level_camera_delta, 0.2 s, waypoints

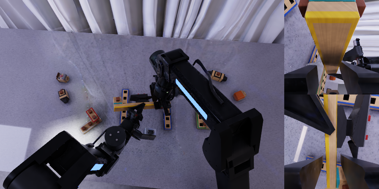R 42 607 237, -18 97 -16, -17 13 98, 31. L -14 597 222, 50 22 84, 19 -97 15, 31. Camera 709, -2 91 42, 100 2 0

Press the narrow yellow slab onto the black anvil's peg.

R496500500501500502496 L500499499500500500486
